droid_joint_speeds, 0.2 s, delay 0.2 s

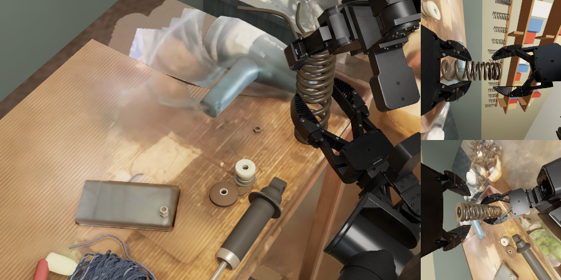R joints -128 -36 117 -153 7 59 89, 345 -148 181, 40 -31 -86, 61 80 -1, 87. L joints -30 18 -93 -101 10 -13 70, 348 -146 100, 89 -38 26, -39 -92 0, 60. Camera 83 561 885, 35 -53 -78, -84 -55 0

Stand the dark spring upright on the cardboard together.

[-0.08, -0.05, -0.08, 0.03, -0.09, -0.11, 0.05, 0.16, 0.00, -0.02, -0.01, 0.01, -0.02, -0.02, 0.00, 0.81]
